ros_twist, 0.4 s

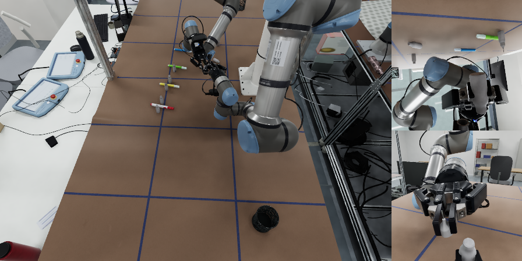R 365 86 160, -31 88 -36, 94 33 0, 20. L 334 90 208, 31 -95 -9, 95 29 14, 15. Camera 383 1114 1006, 2 -57 -82, -100 -3 0

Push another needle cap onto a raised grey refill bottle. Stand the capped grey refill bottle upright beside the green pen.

right_twist: {linear: {x: 0.001, y: 0.000, z: 0.001}, angular: {x: 0.00, y: 0.00, z: 0.00}}
right_gripper: {position: 0.000}
left_twist: {linear: {x: 0.006, y: -0.004, z: 0.006}, angular: {x: -0.05, y: -0.04, z: 0.00}}
left_gripper: {position: 0.000}
